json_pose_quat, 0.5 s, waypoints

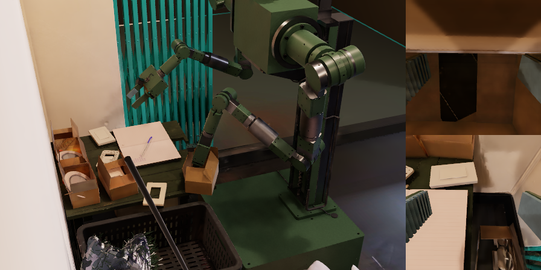R 479 -403 127, 78 -1 -62, 0 -100 1, 86. L 364 24 38, 27 -13 -95, -50 -86 -2, 85. Base. Camera 886 1505 1128, -30 -80 -52, -94 35 0
{"right": {"position": [0.479, -0.403, 0.127], "rotation": [0.005, 0.901, 0.000, 0.433], "gripper": 0.086}, "left": {"position": [0.364, 0.024, 0.038], "rotation": [0.029, 0.954, -0.260, 0.148], "gripper": 0.085}, "base": [0.000, 0.000, 0.000]}

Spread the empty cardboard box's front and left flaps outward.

{"right": {"rotation": [0.005, 0.901, 0.000, 0.434]}, "left": {"position": [0.355, 0.041, 0.090], "rotation": [0.015, 0.962, -0.265, 0.069], "gripper": 0.086}}
